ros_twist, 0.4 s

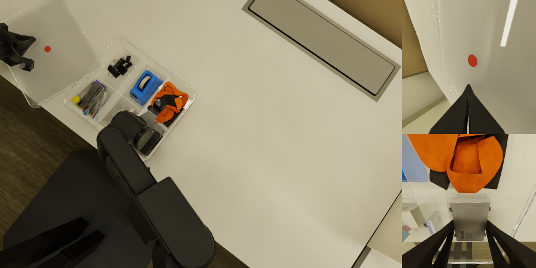R 407 -52 39, -1 0 -100, -1 -100 0, 55. L 434 413 16, 71 0 -70, -70 0 -71, 0. Camera 432 -232 832, 10 7 -99, 60 -80 0

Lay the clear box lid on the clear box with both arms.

right_twist: {linear: {x: 0.000, y: 0.000, z: 0.017}, angular: {x: 0.00, y: -0.01, z: 0.02}}
right_gripper: {position: 0.070}
left_twist: {linear: {x: -0.031, y: 0.002, z: 0.000}, angular: {x: 0.00, y: 0.00, z: 0.00}}
left_gripper: {position: 0.000}
